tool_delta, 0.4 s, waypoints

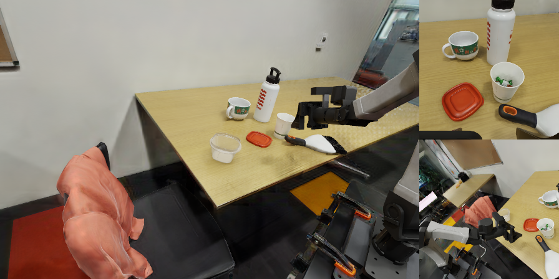R 423 383 758, -24 45 86, 96 -3 29, 74. Camera 534, 7 55 83, 99 -14 0

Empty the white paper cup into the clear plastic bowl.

R477541571493501507500
